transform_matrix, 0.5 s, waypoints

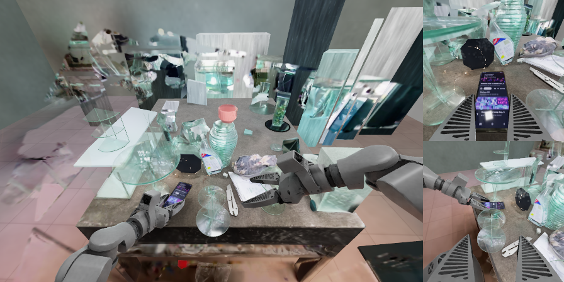R 424 -103 244, 31 70 -65, 91 -41 0, 98. L 505 189 85, 79 -31 -53, -37 -93 0, 71. Base. Camera 56 24 725, 81 0 -59, 0 -100 -1
right matrix: 0.266 0.913 0.309 0.424 0.588 -0.407 0.698 -0.103 0.764 -0.004 -0.646 0.244; gripper: 0.098
left matrix: 0.488 -0.372 0.789 0.505 -0.199 -0.928 -0.314 0.189 0.850 -0.004 -0.527 0.085; gripper: 0.071
base: 0.000 0.000 0.000

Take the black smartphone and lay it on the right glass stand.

right matrix: 0.137 0.981 0.139 0.457 0.627 -0.194 0.755 -0.094 0.767 -0.017 -0.641 0.255; gripper: 0.100
left matrix: 0.389 -0.687 0.614 0.460 -0.359 -0.727 -0.586 0.169 0.848 0.008 -0.529 0.198; gripper: 0.029
